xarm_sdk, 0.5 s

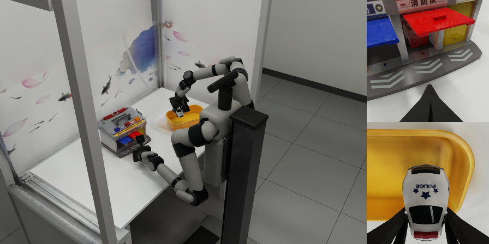R 522 -250 116, 19 -9 -98, 40 92 0, 40. L 498 113 47, 85 -43 -31, -45 -89 -1, 0. Base. Camera -673 1101 1264, 54 -63 -56, -76 -65 0
right.set_servo_cartesian([522.4, -250.4, 115.9, -179.8, 11.9, 156.6])
right.set_gripper_position(378)
left.set_servo_cartesian([498.4, 113.5, 46.7, -177.2, -72.2, -29.5])
left.set_gripper_position(0)
base.move(0.0, 0.0, 0.0)

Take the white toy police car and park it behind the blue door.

right.set_servo_cartesian([519.2, -242.8, 118.0, -179.1, 12.4, 159.8])
right.set_gripper_position(252)
left.set_servo_cartesian([485.5, 125.5, 53.9, -178.8, -72.0, -32.7])
left.set_gripper_position(387)
base.move(0.0, 0.0, -0.1)
